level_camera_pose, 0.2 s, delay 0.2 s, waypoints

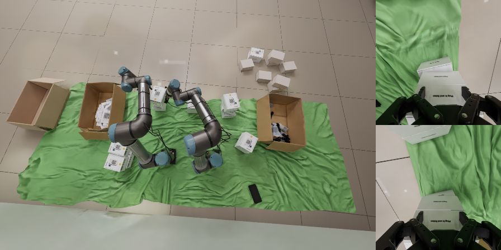R -216 1000 510, -39 92 11, -27 0 -96, 88. L -379 1000 557, 39 91 -11, 26 0 97, 88. Camera 1205, -1 97 23, 100 1 0
R446750378461592511473500404088 L405750389539591489526500597088

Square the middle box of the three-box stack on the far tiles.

R444770378461592511473500404088 L407770388539591489527501596088
